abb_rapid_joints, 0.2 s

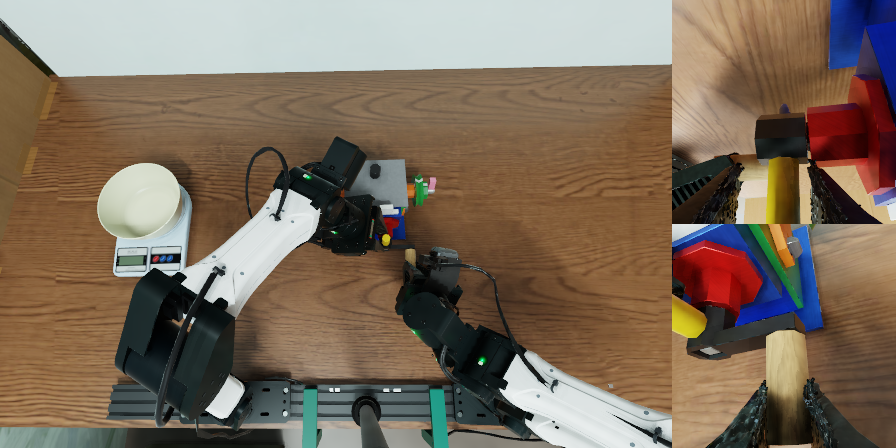R joints 55 63 16 6 32 49, 234 -79 96, 81 20 -55, 1 -94 -34, 17. L joints -31 102 73 -46 32 -114, 280 -16 122, -8 -57 -82, 99 -17 3, 26. Camera 68 33 799, 34 4 -94, 0 -100 -4
T_ROB_R: MoveAbsJ [55.4,63.4,15.9,6.3,32.5,48.6], vmax, fine, tool0;
T_ROB_R: g_MoveTo 17.4;
T_ROB_L: MoveAbsJ [-30.7,101.5,73.0,-46.0,32.4,-113.8], vmax, fine, tool0;
T_ROB_L: g_MoveTo 26.3;

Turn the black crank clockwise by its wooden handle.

T_ROB_R: MoveAbsJ [55.4,63.4,15.8,6.4,32.5,48.6], vmax, fine, tool0;
T_ROB_R: g_MoveTo 8.4;
T_ROB_L: MoveAbsJ [-28.4,98.9,78.3,-53.7,33.7,-111.2], vmax, fine, tool0;
T_ROB_L: g_MoveTo 28.5;
